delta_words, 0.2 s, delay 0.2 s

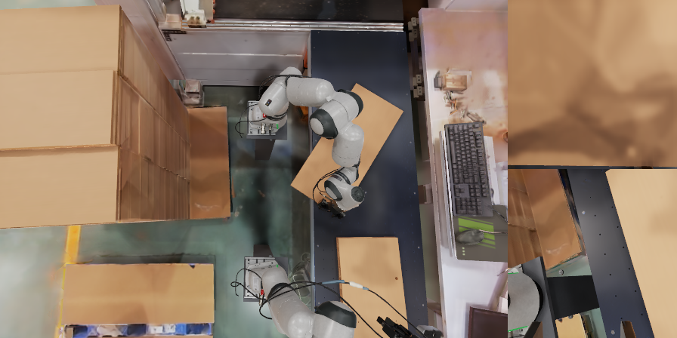R 533 1170 -447, -44 82 37, 80 54 -25, 57. L 407 1509 -9, -15 96 -22, 83 0 -55, 81. Camera 1513, 0 99 15, 100 0 0

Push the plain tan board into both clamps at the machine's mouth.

R open 1 L right 48 down 8 away 64 tipaway 1 ccw 2 close 1
